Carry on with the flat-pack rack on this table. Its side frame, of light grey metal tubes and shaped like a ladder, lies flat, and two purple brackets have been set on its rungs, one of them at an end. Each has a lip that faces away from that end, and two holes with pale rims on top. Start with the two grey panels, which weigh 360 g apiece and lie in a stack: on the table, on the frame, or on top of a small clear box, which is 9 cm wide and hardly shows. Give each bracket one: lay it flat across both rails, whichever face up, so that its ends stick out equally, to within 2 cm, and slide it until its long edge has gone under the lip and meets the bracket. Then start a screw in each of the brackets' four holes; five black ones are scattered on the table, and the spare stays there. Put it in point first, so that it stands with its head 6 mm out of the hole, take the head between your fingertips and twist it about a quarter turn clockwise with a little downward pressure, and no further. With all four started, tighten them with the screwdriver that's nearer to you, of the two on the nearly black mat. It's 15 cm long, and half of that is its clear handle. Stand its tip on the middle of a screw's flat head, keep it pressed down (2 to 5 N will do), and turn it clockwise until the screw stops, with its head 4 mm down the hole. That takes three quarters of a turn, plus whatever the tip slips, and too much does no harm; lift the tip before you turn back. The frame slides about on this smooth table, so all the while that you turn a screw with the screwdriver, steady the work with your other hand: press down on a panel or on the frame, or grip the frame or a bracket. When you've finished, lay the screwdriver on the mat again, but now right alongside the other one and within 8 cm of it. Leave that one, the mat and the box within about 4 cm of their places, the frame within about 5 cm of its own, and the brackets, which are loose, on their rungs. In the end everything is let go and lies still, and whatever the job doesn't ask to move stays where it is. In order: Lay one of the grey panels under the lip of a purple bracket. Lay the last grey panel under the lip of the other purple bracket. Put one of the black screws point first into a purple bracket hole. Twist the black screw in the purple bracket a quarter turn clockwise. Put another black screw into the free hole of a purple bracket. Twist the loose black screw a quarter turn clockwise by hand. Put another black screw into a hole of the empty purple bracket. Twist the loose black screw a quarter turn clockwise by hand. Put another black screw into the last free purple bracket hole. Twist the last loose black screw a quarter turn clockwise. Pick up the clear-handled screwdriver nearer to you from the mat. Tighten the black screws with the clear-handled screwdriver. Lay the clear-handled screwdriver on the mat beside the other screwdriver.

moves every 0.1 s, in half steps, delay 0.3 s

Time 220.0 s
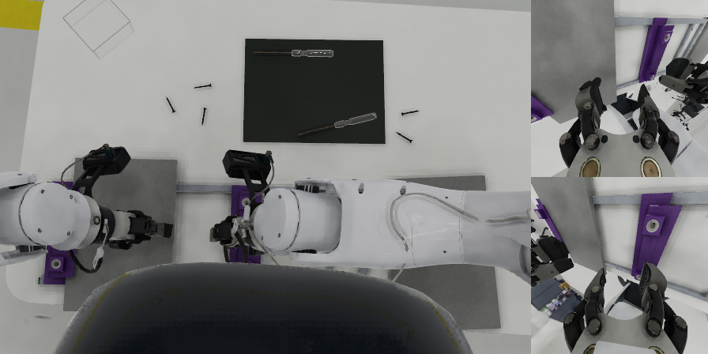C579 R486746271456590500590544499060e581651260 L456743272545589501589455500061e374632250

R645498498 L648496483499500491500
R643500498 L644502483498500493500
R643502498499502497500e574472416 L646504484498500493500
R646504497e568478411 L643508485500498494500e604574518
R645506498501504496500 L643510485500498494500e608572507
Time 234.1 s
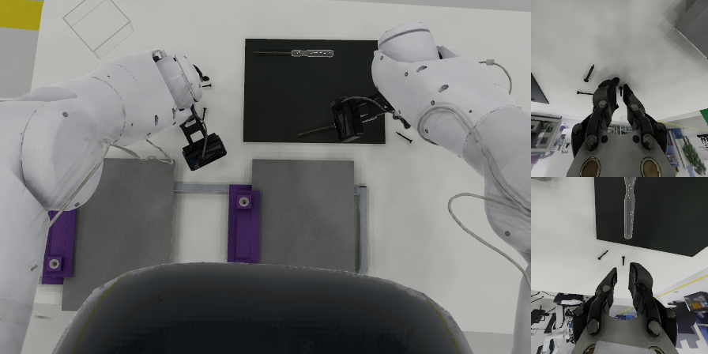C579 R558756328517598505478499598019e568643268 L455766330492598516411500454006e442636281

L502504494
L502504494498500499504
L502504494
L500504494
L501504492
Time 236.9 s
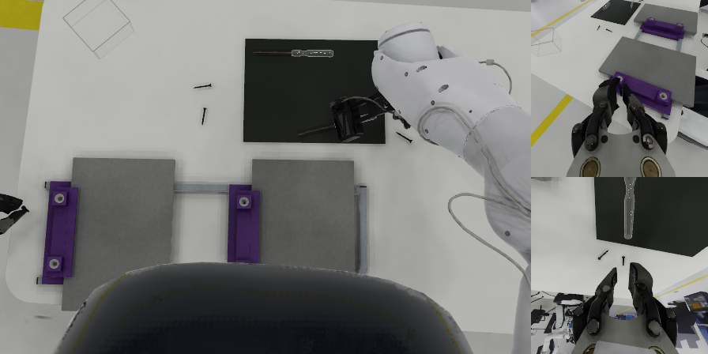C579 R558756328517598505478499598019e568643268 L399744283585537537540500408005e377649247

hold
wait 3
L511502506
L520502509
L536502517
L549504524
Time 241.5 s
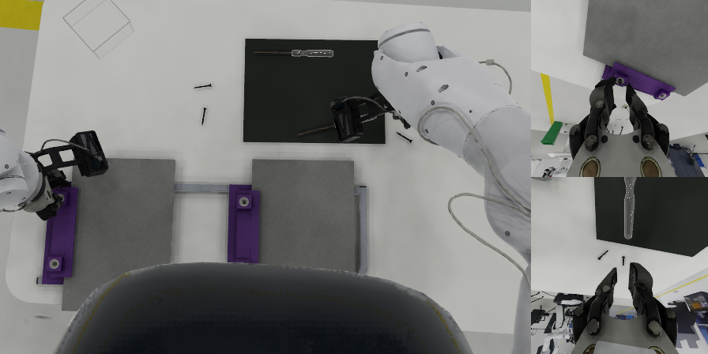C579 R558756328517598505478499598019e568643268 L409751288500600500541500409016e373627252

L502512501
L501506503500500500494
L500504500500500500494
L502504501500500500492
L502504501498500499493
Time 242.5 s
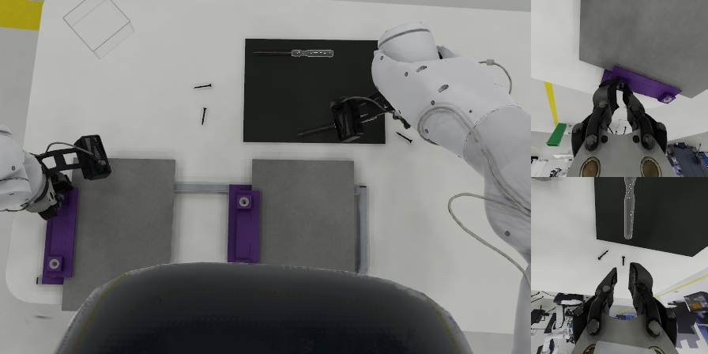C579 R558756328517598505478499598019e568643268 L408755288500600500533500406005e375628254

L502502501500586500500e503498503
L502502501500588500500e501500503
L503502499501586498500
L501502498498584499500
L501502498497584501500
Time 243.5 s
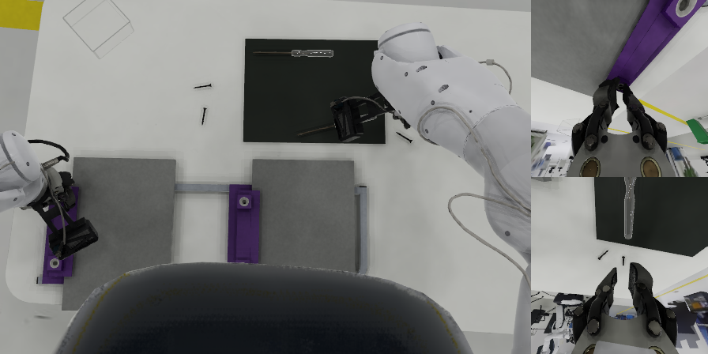C579 R558756328517598505478499598019e568643268 L408755289501600500411501454005e379624260

L501500498
L501500498497500501514
L499500496497500501513
L500490500500500500508
L500500500
L500500500
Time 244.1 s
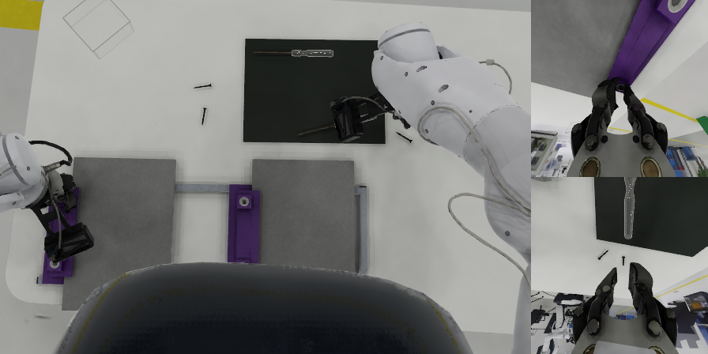C579 R558756328517598505478499598019e568643268 L409755288501600500409501459012e380623261

hold
hold
L499498504
L499498504
hold
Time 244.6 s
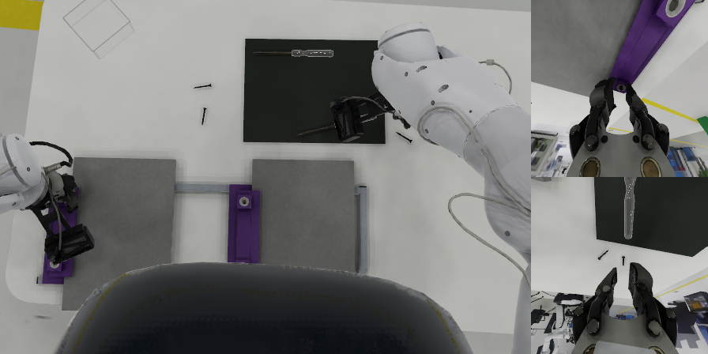C579 R558756328517598505478499598019e568643268 L409755287501600500409501459016e380623260

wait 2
L499492502
L501484503
L521472514500476500500
L536464523500454500500
L566466547503430497500
L581476554501410496500
L591486560501402496500
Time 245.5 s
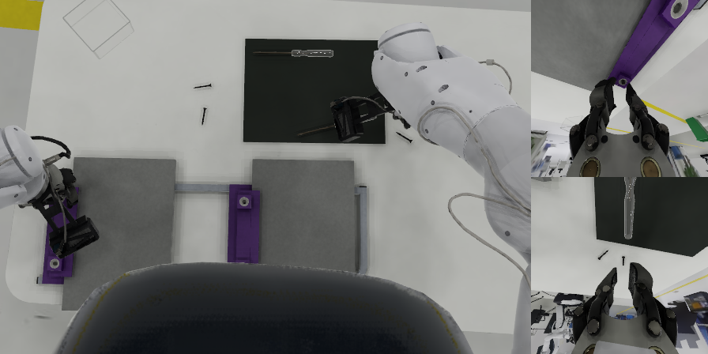C579 R558756328517598505478499598019e568643268 L411750290499600500415499448016e379622260

L596492564501394498500
L600498565499390497500e561542549
L602502566499388497500e568548548
L601508563499390497500e574552543
L596514558499402497500
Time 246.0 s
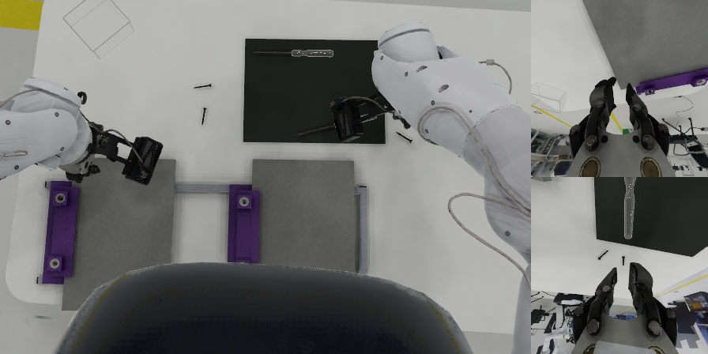C579 R558756328517598505478499598019e568643268 L429745304501600502478503403016e386628265

L590522557499404497500
L591526560499402496500
L588534557501404496500
L585540554501408496500
L566536536499432496500
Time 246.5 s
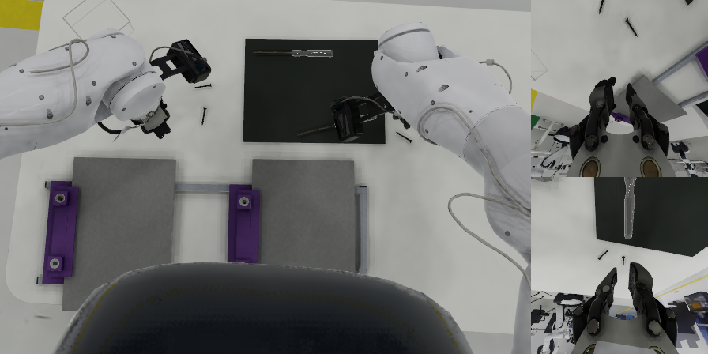C579 R558756328517598505478499598019e568643268 L453748321500600503570502428016e405640274

L546528525499454497500
L519516513500478500500
L510506501
hold
hold
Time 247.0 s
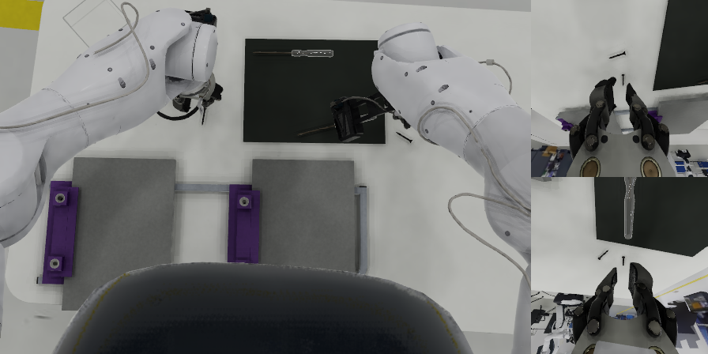C579 R558756328517598505478499598019e568643268 L469755332500600504599500483016e425652276

L500512500
L500520500
L503534499
L503546499
L501542496
L501534498
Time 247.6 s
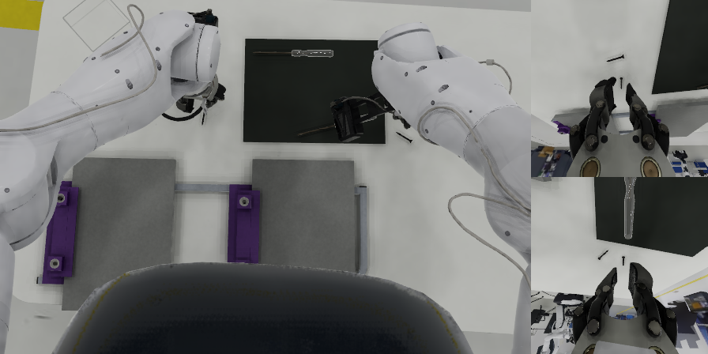C579 R558756328517598505478499598019e568643268 L470758332501600504599500485016e429654275

L500520500
L499514497
L498508499500500500494
L501506498500500500494
L501504496500500500492
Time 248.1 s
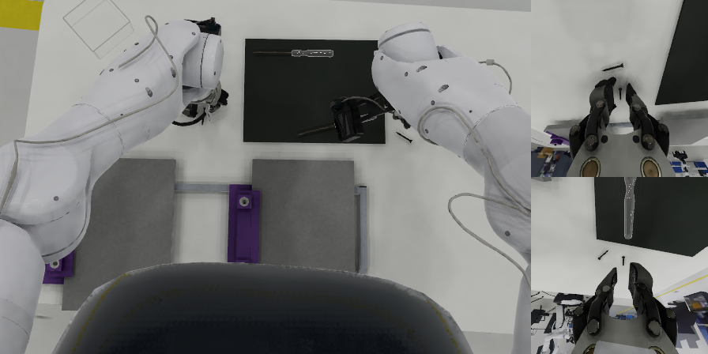C579 R558756328517598505478499598019e568643268 L470765332501600504599500485016e437658273

L504504495500500500493
L501504496500500500495
L499504497500500500495
L501504498
hold
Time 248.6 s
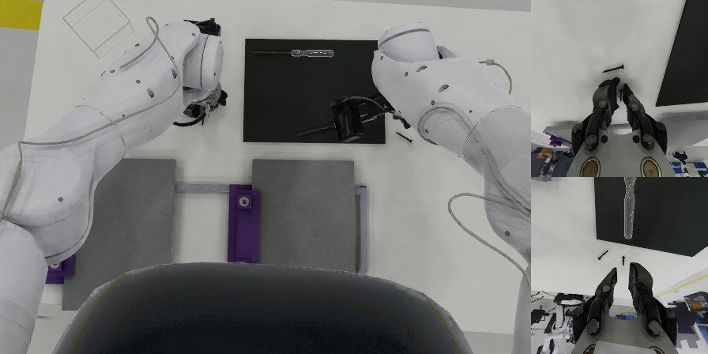C579 R558756328517598505478499598019e568643268 L470766332501600504599500485005e437658273

L499504497500500500504
L499504496
L499504496
L499504496
L499504496
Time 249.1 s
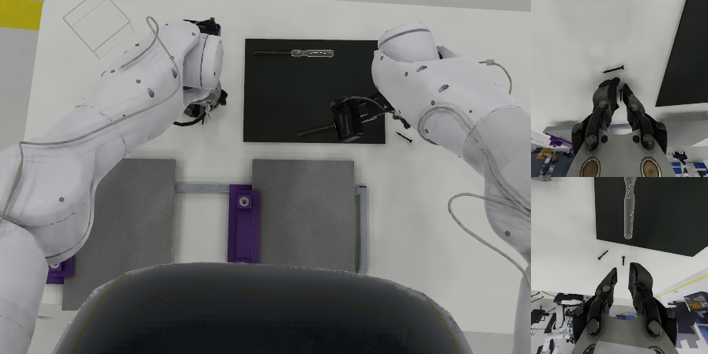C579 R558756328517598505478499598019e568643268 L470766333501600504599500485005e437658273

L499504496
L499504496
L498494495
L494486492
L481468481509500499500
L480462478513500498500
L470446460518502498500
L453432435531502496500
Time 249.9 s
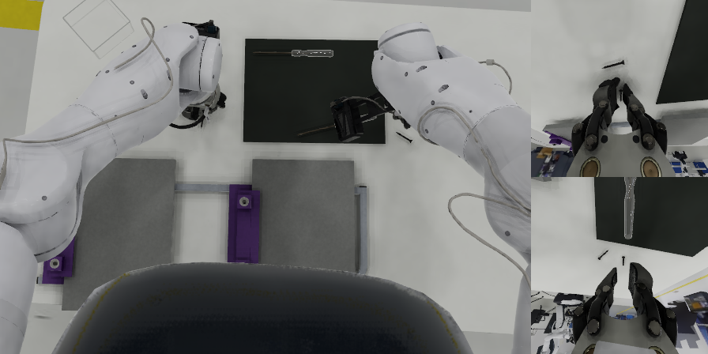C579 R558756328517598505478499598019e568643268 L469764331501600505599500486005e430657272

L433426413538502494500
L425436395538500494500
L430444392536500494500
L428456392536500494500
L426464393538500494500
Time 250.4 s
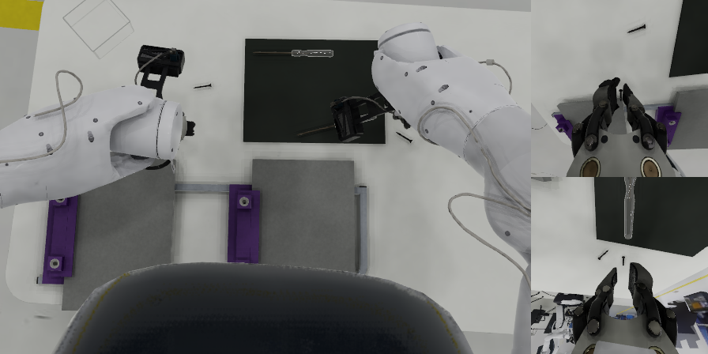C579 R558756328517598505478499598019e568643268 L456749317502595532599502487005e395651263

L421474387536500496500
L422480385536498496500
L418490384536498496500
L415498381536498496500
L411510375537498498500
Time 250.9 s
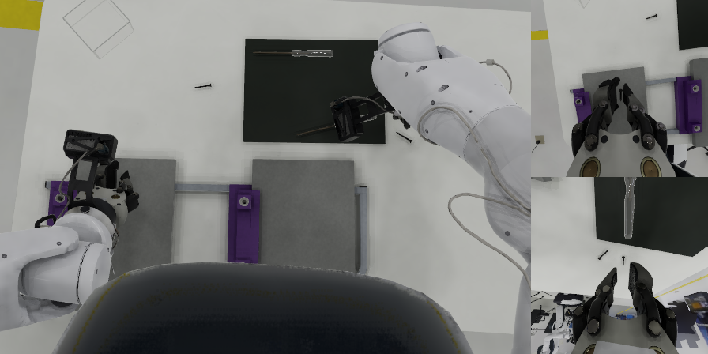C579 R558756328517598505478499598019e568643268 L438738293507575566599502488005e370646236

L409520374537498498500
L414534378535500498500
L420544385535500498500e522566433
L442542412526500499500e524562432
L456536438516498502500
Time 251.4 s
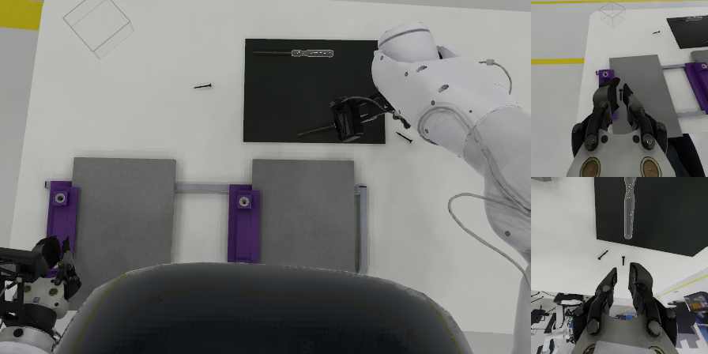C579 R558756328517598505478499598019e568643268 L417736267509543590599500490005e365644219

L480516474510500501500
L494506492
hold
hold
hold
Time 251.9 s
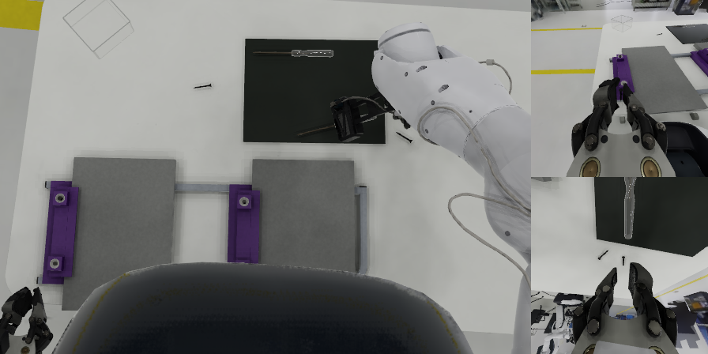C579 R558756328517598505478499598019e568643268 L405743250510526596599501490005e370655208

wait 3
L505502510
L507502522
L512504545
L515504558e499500496
L514506556e501502490
L507510541
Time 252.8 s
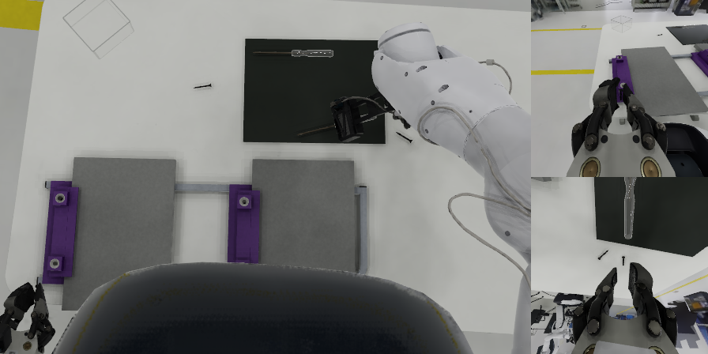C579 R558756328517598505478499598019e568643268 L406744253510526596599501490005e370655208

L505518521
L500520511
L501516503
L499512502e506506483
L501508503e503502480
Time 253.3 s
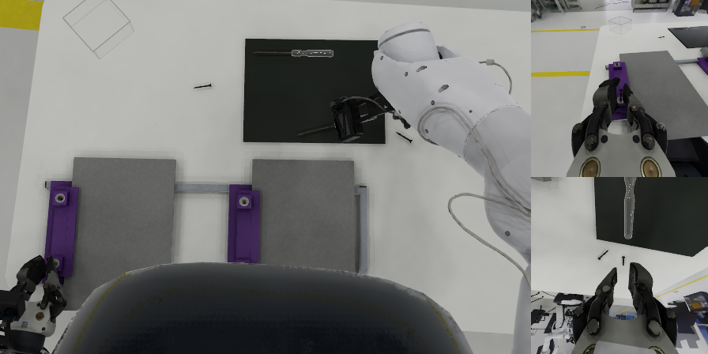C579 R558756328517598505478499598019e568643268 L409747263510525596599501490005e371657208

L496504499
L498502499498498499514
L500500500498498499513
L500500500482496491508
L497502497464492483500
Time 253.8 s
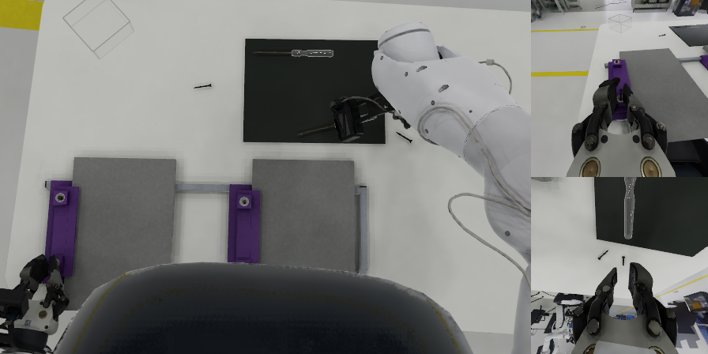C579 R558756328517598505478499598019e568643268 L409749264510525596599501490007e372658206

L497500497436480471500e453404530
L502500494414470461500
L506494496410460462500
L505488504413456469500
L509484512416450479500
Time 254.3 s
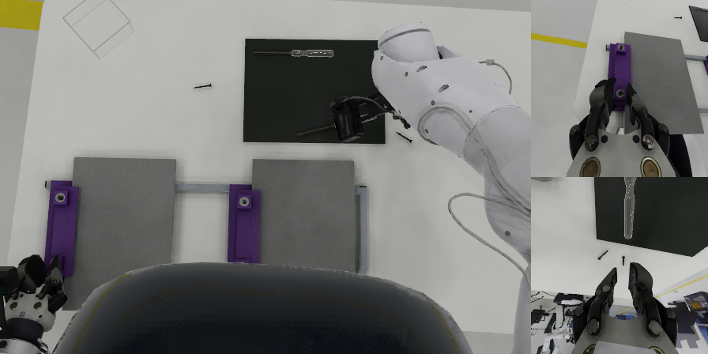C579 R558756328517598505478499598019e568643268 L408751262505558581598483506017e366646210

L505484515417448488500
L511484523441458492500
L508490526463470497500
L506496513482486498500
L506498513
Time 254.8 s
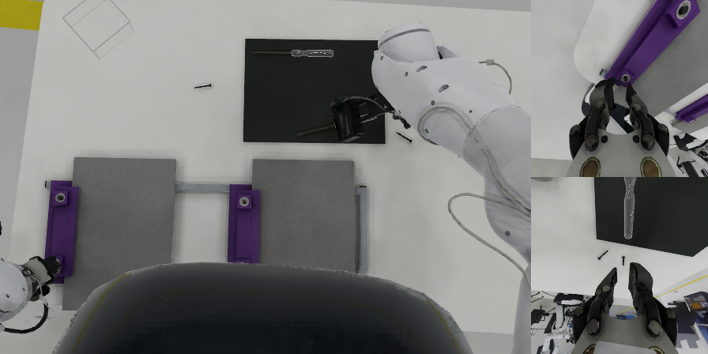C579 R558756328517598505478499598019e568643268 L408751258499599512578493562017e362630220

hold
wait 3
L500502500
L501506498
L500512500
L500518500
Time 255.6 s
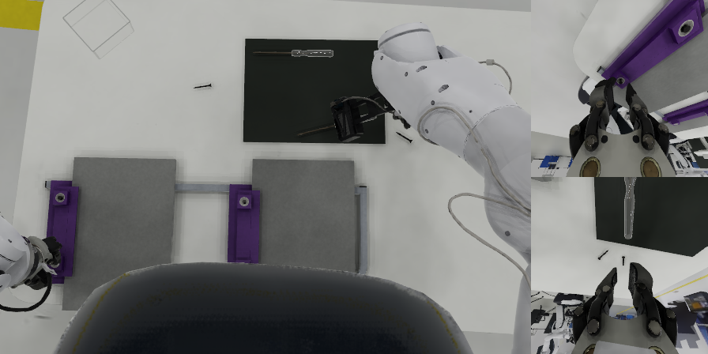C579 R558756328517598505478499598019e568643268 L409751260500600500572500569017e363635221

L500516500
L501510498
L501506498500500500494
L501504498500500500494
L498504499499500502492
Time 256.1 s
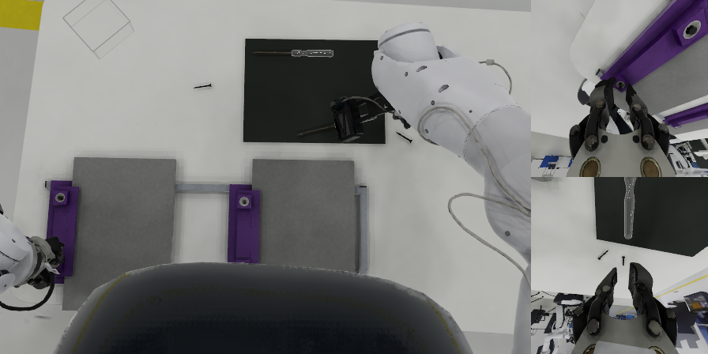C579 R558756328517598505478499598019e568643268 L409754261500600500572500569017e364637221

L498504499499500502493
L498502499500514500495e499492515
L498502499500530500495e500488517
L498502499500558500495
L500502500500578500500
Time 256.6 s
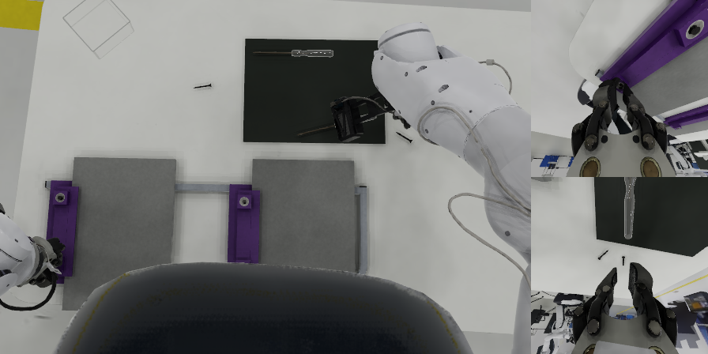C579 R558756328517598505478499598019e568643268 L409755261500600500573500568005e364638221

L498502499500584500504
L498502499500586500500
L498502499500588500500
L498502499500586500500
L497502501500584500500
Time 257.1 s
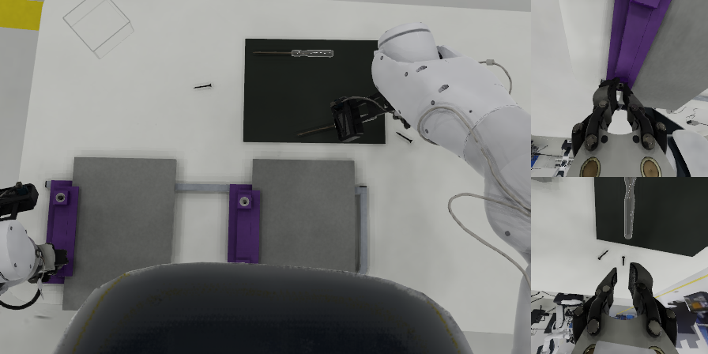C579 R558756328517598505478499598019e568643268 L409755260500600500599500511005e364636225

L499502502499584502500
L499502502499562502500
L499502502500540500500
L499502502502518501500
hold
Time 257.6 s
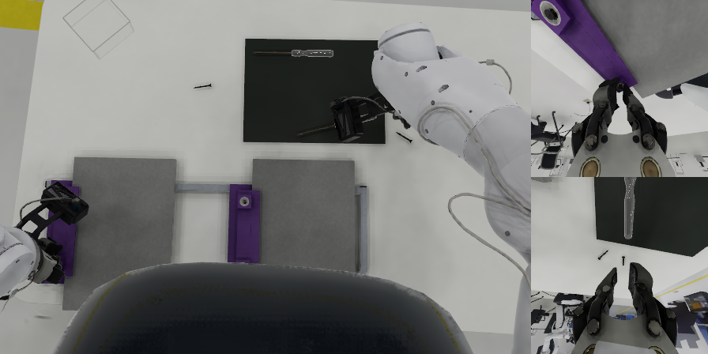C579 R558756328517598505478499598019e568643268 L408755260500600500578500438005e364636226

hold
hold
hold
R502510501 L500498500501500498514
R504518501 L500496500501500498506
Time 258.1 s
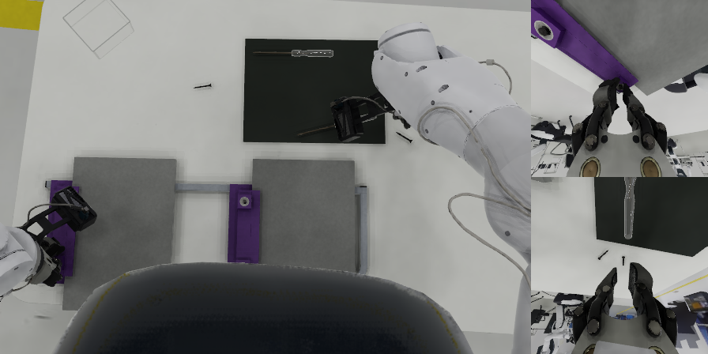C579 R558756328517598505478499598019e567643267 L408755260500600500570500428005e364636227

R504534499498502499500 L498492499
R506544500 L498490499
R504540499 L497486501
R503530499 L497482501
R501520498 L497482501
R501512498 L497482501
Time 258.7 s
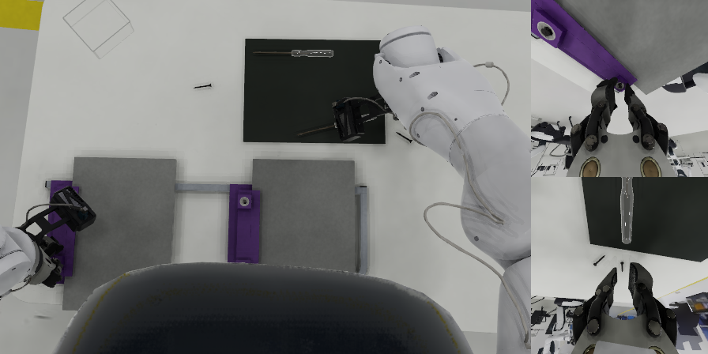C579 R559762329517599504479499598019e563649266 L409754260501600500570499428011e364634226

R501508498500500500494 L497488501
R500506500500500500494 L499494502
R498504499500500500490
R499502497500498500492
R499502497500498500494
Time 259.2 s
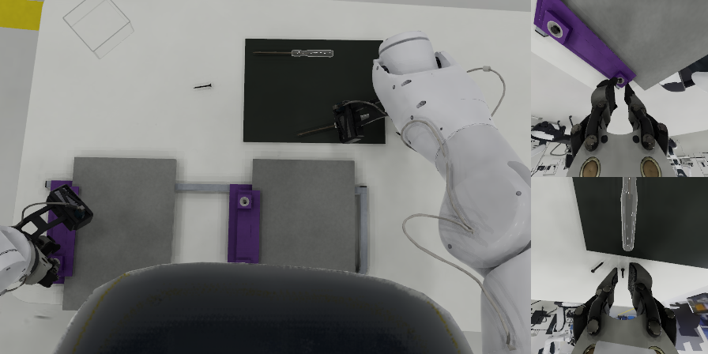C579 R560766329517599504480499598016e559654264 L409751260501600500570499428011e363632225

R498500499500500500495e491498501
R500500500500500500495e489500500
hold
R500500500500500500504
hold
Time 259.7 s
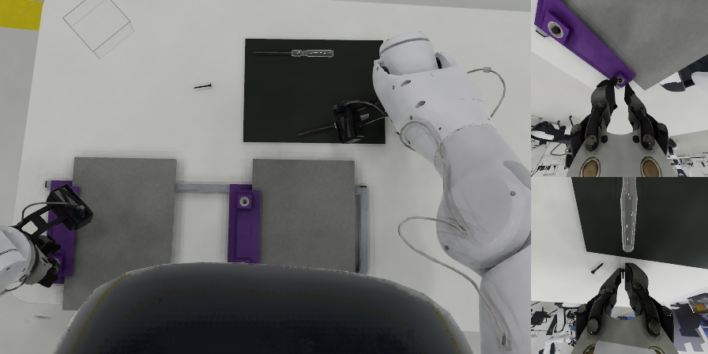C579 R560766329517599504479499598005e559654265 L409750260501600500570499428011e363632225

hold
hold
hold
hold
R495492496497500501500
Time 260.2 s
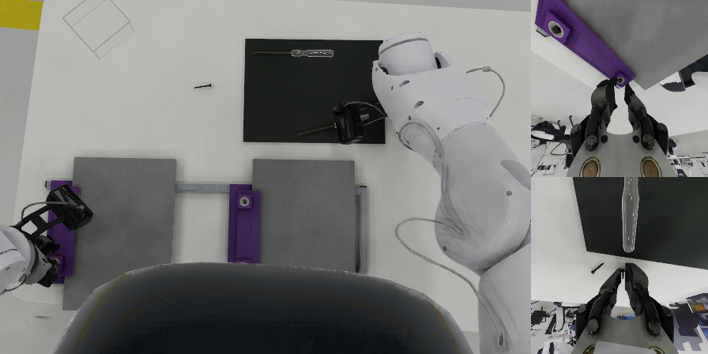C579 R560766329517599504479499598005e559654265 L409750260501600500570499428011e363632225

R492482493497498503500
R471462473487494512500
R452446455479490524500
R432440440473486533500
R424442428470482538500
